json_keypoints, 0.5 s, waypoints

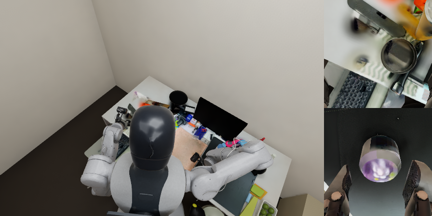R 187 -373 53, 0 -1 -100, 78 -63 0, 69. L 459 241 231, 80 -12 -58, -16 -99 -2, 121. Camera -171 -49 1332, 57 3 -82, 9 -100 3
{"right": {"points": [187.1, -372.0, 173.2, 152.3, -344.8, 53.0, 222.0, -401.0, 53.5]}, "left": {"points": [362.7, 255.5, 301.3, 447.7, 171.7, 229.9, 470.2, 310.5, 232.3]}}

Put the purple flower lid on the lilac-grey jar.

{"right": {"points": [188.8, -371.0, 185.1, 153.8, -343.7, 64.8, 224.4, -400.1, 65.4]}}
